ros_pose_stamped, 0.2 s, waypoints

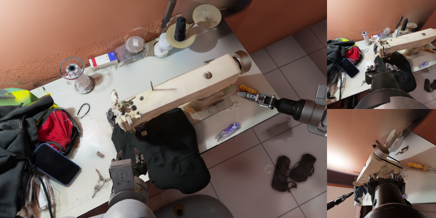R 467 -325 134, 69 63 -36, 4 -53 -85, 65. L 398 99 212, 58 -6 -81, -17 -98 -5, 38. Camera 271 37 878, 30 -11 -95, -34 -94 0
right_pose: {position: {x: 0.4666, y: -0.3250, z: 0.1343}, orientation: {x: -0.808, y: 0.162, z: -0.332, w: 0.459}}
right_gripper: {position: 0.0652}
left_pose: {position: {x: 0.3982, y: 0.0992, z: 0.2115}, orientation: {x: 0.947, y: -0.091, z: 0.309, w: 0.001}}
left_gripper: {position: 0.0377}

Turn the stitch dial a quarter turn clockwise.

right_pose: {position: {x: 0.4567, y: -0.3370, z: 0.1732}, orientation: {x: -0.819, y: 0.149, z: -0.347, w: 0.431}}
right_gripper: {position: 0.0660}
left_pose: {position: {x: 0.3980, y: 0.0991, z: 0.2115}, orientation: {x: 0.947, y: -0.092, z: 0.309, w: 0.003}}
left_gripper: {position: 0.0383}
